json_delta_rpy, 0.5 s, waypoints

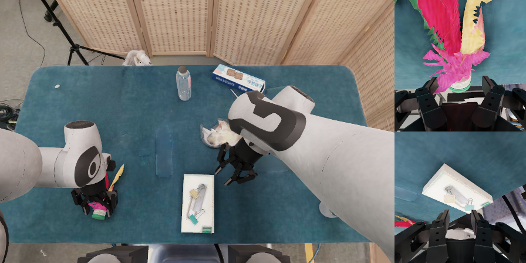R 295 -130 140, -42 49 -76, -77 -64 2, 34. L 200 281 41, -62 7 -78, -10 -100 -1, 66. Camera 151 -47 873, 37 0 -93, -1 -100 0

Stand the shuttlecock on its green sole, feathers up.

{"right": {"position": {"x": 1.6, "y": -14.8, "z": 7.3}, "rotation": {"roll": 0.4, "pitch": -0.6, "yaw": 0.4}}, "left": {"position": {"x": -0.9, "y": 2.8, "z": -8.8}, "rotation": {"roll": -0.6, "pitch": 0.3, "yaw": -0.7}}}
